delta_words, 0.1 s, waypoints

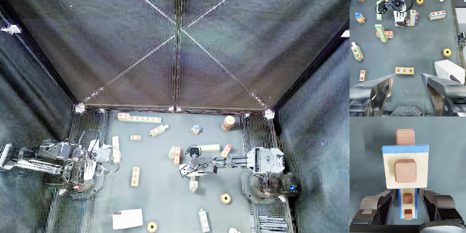R 120 1224 256, 0 100 -1, -100 0 2, 46. L -244 916 230, 56 83 -1, -2 0 -100, 46. Camera 1246, 2 90 44, 100 -2 0

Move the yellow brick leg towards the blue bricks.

R up 6 tipaway 0 open 1 L right 4 down 6 tipnear 1 ccw 2 tipleft 1 open 6
